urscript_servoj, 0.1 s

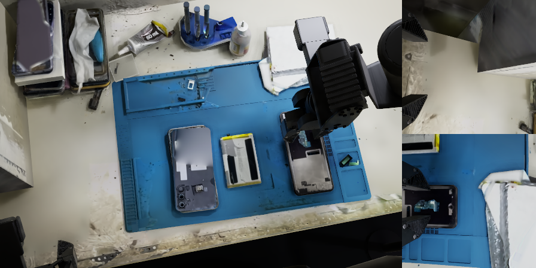R joints -66 -53 94 -100 -142 32 -61, 364 -204 29, 0 1 -100, -3 -100 -1, 40. L joints 41 18 11 -149 54 71 46, 237 285 56, 48 17 -86, 12 -98 -13, 80. Camera 151 29 852, 28 -5 -96, -19 -98 0
servoj([-1.1587, -0.9181, 1.6489, -1.7429, -2.4773, 0.5565, -1.0706]) # right
rq_move(161) # right
servoj([0.7075, 0.3170, 0.1932, -2.5939, 0.9490, 1.2327, 0.8092]) # left
rq_move(66) # left

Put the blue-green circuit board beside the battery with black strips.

servoj([-1.1510, -0.9022, 1.6582, -1.7268, -2.4562, 0.5600, -1.0620]) # right
rq_move(163) # right
rq_move(69) # left
